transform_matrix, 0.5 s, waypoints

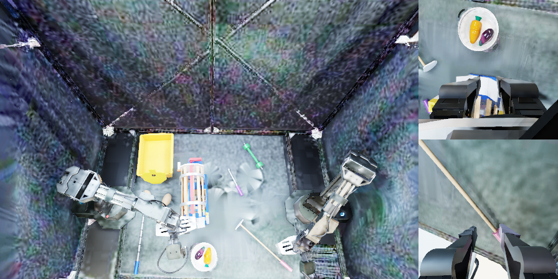R -175 -312 78, -19 27 -94, 22 -93 -31, 27. L -125 101 216, -15 -20 -97, -17 97 -18, 21. Camera -225 -6 1236, 45 2 -89, 2 -100 -1
right matrix: 0.957 0.217 -0.193 -0.175 0.264 -0.927 0.267 -0.312 -0.121 -0.306 -0.944 0.078; gripper: 0.027
left matrix: -0.974 -0.170 -0.150 -0.125 -0.138 0.970 -0.201 0.101 0.179 -0.175 -0.968 0.216; gripper: 0.021

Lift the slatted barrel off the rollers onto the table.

right matrix: 0.955 -0.286 -0.085 -0.129 -0.227 -0.881 0.415 -0.275 -0.193 -0.377 -0.906 0.087
left matrix: -0.985 -0.085 -0.152 0.029 -0.036 0.953 -0.300 0.118 0.170 -0.290 -0.942 0.292; gripper: 0.022
